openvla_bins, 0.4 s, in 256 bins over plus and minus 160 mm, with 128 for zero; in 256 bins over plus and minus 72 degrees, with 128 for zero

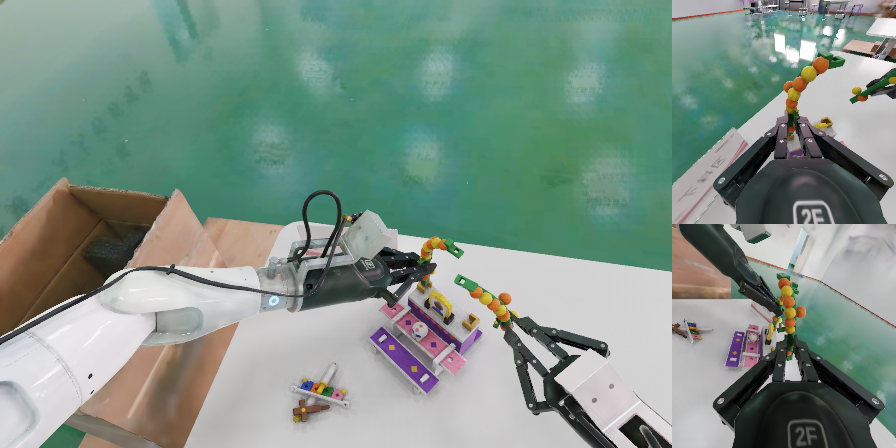R 233 132 543, -37 -48 80, 75 -66 -4, 10. L 145 66 649, 87 -7 48, 40 67 -63, 11. Camera 719, -12 -64 -76

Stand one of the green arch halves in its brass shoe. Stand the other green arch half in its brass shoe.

127 129 147 115 111 159 0 128 128 128 128 128 128 0
